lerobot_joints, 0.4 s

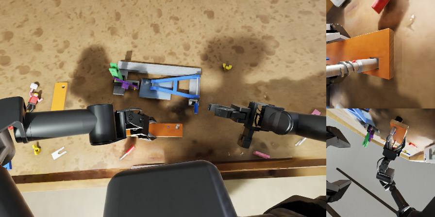R joints 86 -108 -31 -103 59 7 -69, 335 -208 180, 22 97 13, -50 0 86, 71. L joints -81 38 -115 -115 -128 -35 16, 317 21 24, -7 -49 -87, 99 -13 0, 56. Camera 146 -2 848, 30 -4 -95, -11 -99 0
{"right_j1.pos": 85.6, "right_j2.pos": -108.5, "right_j3.pos": -30.8, "right_j4.pos": -103.4, "right_j5.pos": 59.2, "right_j6.pos": 7.4, "right_j7.pos": -68.6, "right_grip.pos": 66, "left_j1.pos": -80.8, "left_j2.pos": 38.2, "left_j3.pos": -114.7, "left_j4.pos": -115.3, "left_j5.pos": -127.9, "left_j6.pos": -34.5, "left_j7.pos": 16.4, "left_grip.pos": 52}

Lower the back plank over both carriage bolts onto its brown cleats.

{"right_j1.pos": 85.6, "right_j2.pos": -108.5, "right_j3.pos": -30.8, "right_j4.pos": -103.4, "right_j5.pos": 59.2, "right_j6.pos": 7.4, "right_j7.pos": -68.6, "right_grip.pos": 67, "left_j1.pos": -79.7, "left_j2.pos": 37.6, "left_j3.pos": -115.2, "left_j4.pos": -114.0, "left_j5.pos": -128.7, "left_j6.pos": -33.7, "left_j7.pos": 16.2, "left_grip.pos": 39}
